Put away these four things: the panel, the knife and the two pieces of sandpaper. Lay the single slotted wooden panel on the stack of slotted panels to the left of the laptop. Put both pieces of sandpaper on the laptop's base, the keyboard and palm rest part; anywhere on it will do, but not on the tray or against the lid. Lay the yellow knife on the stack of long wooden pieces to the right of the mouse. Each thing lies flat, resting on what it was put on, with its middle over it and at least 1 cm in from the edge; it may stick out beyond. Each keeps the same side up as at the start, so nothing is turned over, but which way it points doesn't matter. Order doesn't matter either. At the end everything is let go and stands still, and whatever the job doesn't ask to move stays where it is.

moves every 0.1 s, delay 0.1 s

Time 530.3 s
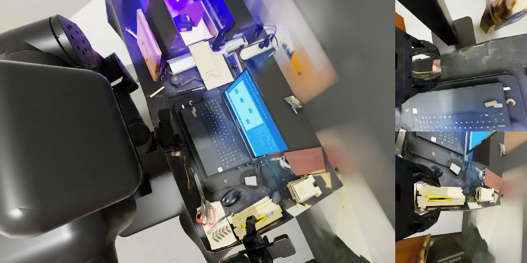C578 R561713193541589521545500411070e463643160 L470727274500600492599502517047e417646331

L537498522
L524498515
L524499515
L527500516
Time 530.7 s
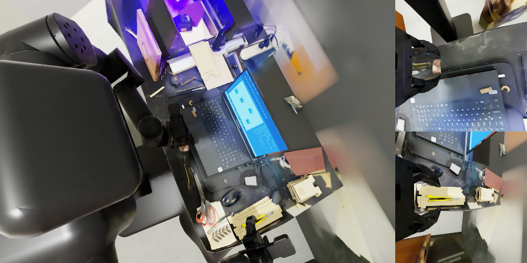C578 R561713193541589521545500411070e463643160 L480727280500600492599502517047e422645333

L537498522
L524498514e518495508
L523498512e518495508
L524499514
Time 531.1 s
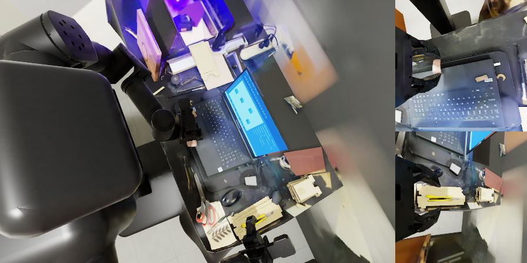C578 R561713193541589521545500411070e463643160 L490727285500600492598502517047e428644335

L527498516
L523498512
L514498506
L510503504e510497503
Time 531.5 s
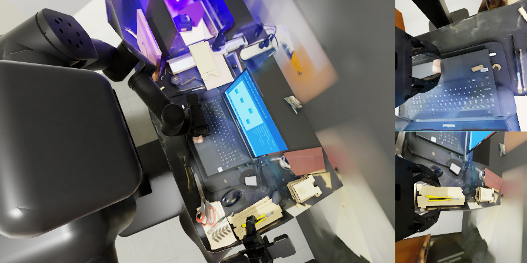C578 R561713193541589521545500411070e463643160 L498727290501600493598501517047e433642337

L508507502e510497503
L508507505
L506506504
L505506501
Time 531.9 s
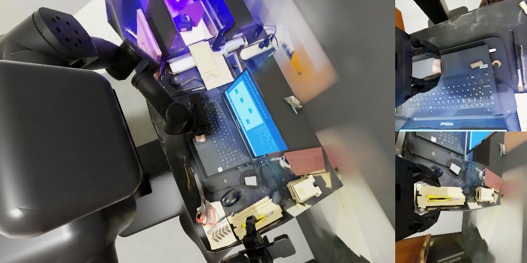C578 R561713193541589521545500411070e463643160 L499730291500600493598501517047e435642337

L506505501
L506505501
L506504502
L505502501
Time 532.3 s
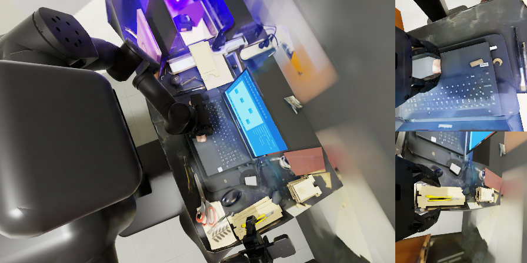C578 R561713193541589521545500411070e463643160 L501732292500600493598501517047e435642337

L504500500
L503499499
L502499500
L502499500
L502499499
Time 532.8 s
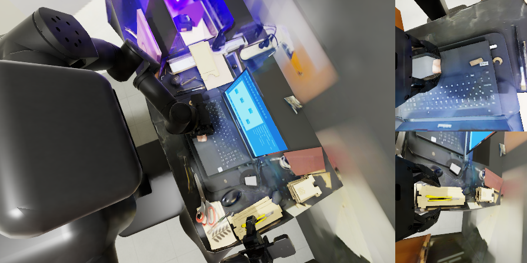C578 R561713193541589521545500411070e463643160 L501732292501600493598501517047e436642336

hold
hold
hold
hold
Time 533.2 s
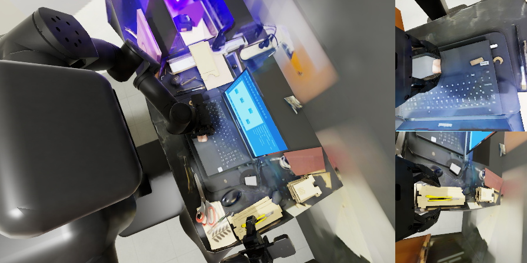C578 R561713193541589521545500411070e463643160 L502732292501600493598500517047e436642336

L500500501500500500520
L500500501500500500520
L500500500500500500517
L499500500500500500507
